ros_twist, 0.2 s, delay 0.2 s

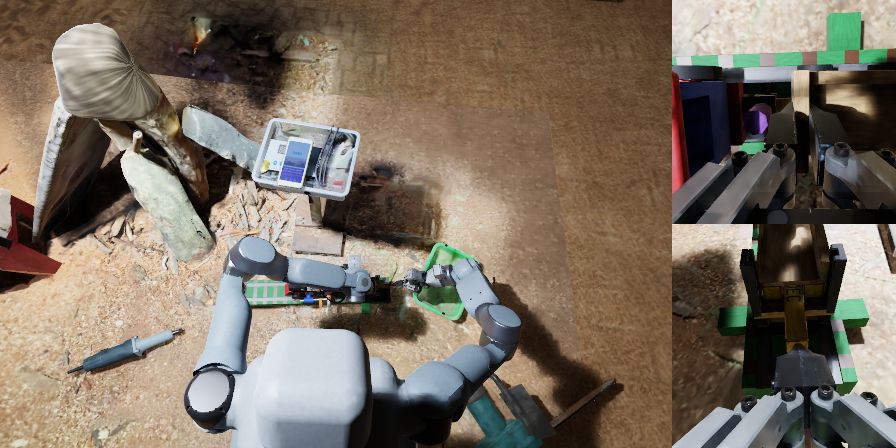R 406 -235 101, -3 81 -59, 100 2 -3, 0. L 405 -80 122, 24 1 -97, 3 -100 0, 8. Camera 25 -30 1568, 40 1 -92, 3 -100 0

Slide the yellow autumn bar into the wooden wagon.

right_twist: {linear: {x: -0.003, y: 0.020, z: -0.002}, angular: {x: -0.01, y: 0.00, z: 0.02}}
right_gripper: {position: 0.000}
left_twist: {linear: {x: 0.000, y: 0.000, z: 0.000}, angular: {x: 0.00, y: 0.00, z: 0.00}}
left_gripper: {position: 0.000}
